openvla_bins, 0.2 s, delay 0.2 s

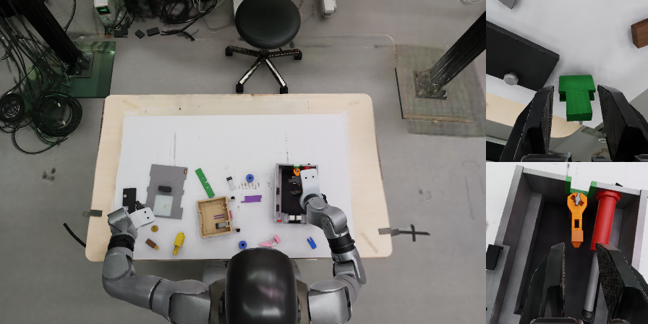R 183 73 1052, -9 -36 93, 99 -15 4, 22. L -354 227 1064, -15 40 90, 53 80 -27, 34. Camera 1115, 1 -31 -95

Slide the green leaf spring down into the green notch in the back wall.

128 128 128 128 128 128 72 128 128 128 129 128 128 108
